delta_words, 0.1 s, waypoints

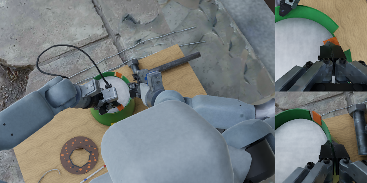R -32 1199 501, -44 72 54, 89 26 38, 3. L -68 1201 417, 56 81 16, 26 0 -96, 0. Camera 1481, 0 93 37, 100 0 0

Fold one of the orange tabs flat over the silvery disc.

R tipaway 0 close 3 L left 5 up 10 ccw 1 tipleft 1
